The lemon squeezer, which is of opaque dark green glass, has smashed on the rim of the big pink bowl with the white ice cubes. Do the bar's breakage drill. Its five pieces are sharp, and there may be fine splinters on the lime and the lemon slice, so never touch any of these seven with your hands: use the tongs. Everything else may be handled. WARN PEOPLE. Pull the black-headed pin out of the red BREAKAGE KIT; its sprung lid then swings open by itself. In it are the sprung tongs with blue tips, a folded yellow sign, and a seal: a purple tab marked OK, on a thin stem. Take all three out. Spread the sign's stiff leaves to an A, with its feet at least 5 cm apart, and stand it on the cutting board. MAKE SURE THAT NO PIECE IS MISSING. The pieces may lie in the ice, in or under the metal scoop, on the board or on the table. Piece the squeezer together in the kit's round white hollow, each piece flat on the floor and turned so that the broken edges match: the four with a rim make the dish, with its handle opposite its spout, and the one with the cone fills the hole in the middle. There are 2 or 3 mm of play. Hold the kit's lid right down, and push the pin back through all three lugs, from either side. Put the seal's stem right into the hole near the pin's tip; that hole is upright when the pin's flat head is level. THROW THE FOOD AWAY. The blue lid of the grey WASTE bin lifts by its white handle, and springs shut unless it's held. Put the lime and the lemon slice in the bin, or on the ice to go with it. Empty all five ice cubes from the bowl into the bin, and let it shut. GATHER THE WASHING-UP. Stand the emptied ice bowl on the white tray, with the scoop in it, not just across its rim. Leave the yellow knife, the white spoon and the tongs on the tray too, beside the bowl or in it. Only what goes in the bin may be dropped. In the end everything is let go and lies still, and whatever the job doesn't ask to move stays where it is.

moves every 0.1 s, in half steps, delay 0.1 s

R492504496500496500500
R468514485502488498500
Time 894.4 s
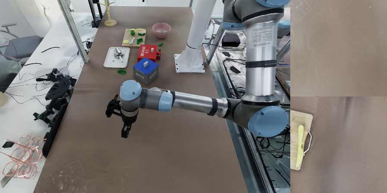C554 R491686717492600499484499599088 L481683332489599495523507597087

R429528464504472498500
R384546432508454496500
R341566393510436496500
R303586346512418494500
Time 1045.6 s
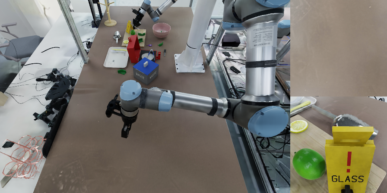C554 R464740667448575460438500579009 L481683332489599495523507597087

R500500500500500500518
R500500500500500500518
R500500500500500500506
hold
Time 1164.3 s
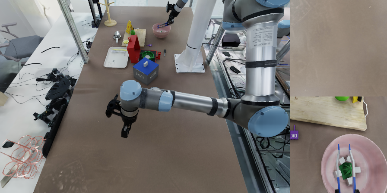C554 R557705633467591525503474597029 L481683332489599495523507597087

R517512584487478454500
R520500579483474457500
R522488573479472461500
R526478567477470465500
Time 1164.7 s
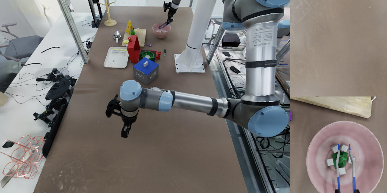C554 R559707643483597519490479597029 L481683332489599495523507597087

R528472559475470469500
R528468551475470475500
R525466543477474479500
R523470535480478485500
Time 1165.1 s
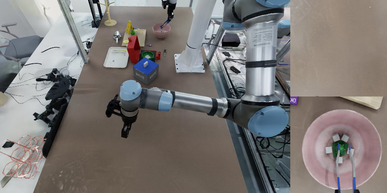C554 R562704650494600508476491597029 L481683332489599495523507597087

R517476525486484488500
R511484518490490494500
R506492510494494496500
R502496506
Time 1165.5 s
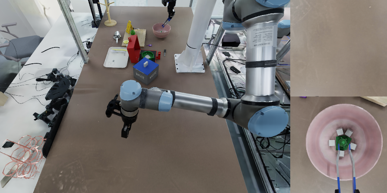C554 R564701654499600501468499595029 L481683332489599495523507597087

hold
hold
hold
hold
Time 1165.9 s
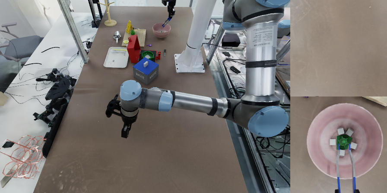C554 R565701654500600500467500595029 L481683332489599495523507597087

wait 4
R498512498
R496524498
R494532496
R494536494500502500500
R492536494
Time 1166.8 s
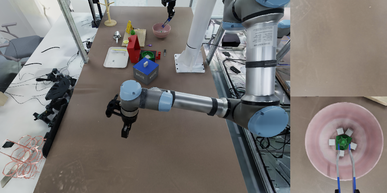C554 R564703654500600500468500595029 L481683332489599495523507597087

R492536494
R494534494
R494532494
R494528494
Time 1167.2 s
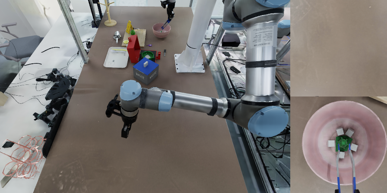C554 R563707654500600500468500595029 L481683332489599495523507597087

R494526496500502500500
R494524496
R496522496
R496520496
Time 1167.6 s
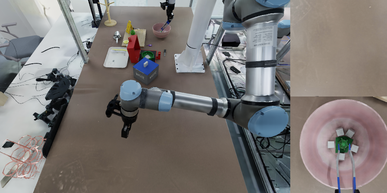C554 R563710654500600500469500595029 L481683332489599495523507597087

R496516496
R496514496
R496512496
R498512496
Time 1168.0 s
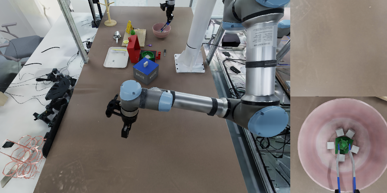C554 R562712654500600500469500595029 L481683332489599495523507597087

R498510496
R498510496
R498510496
R498510496
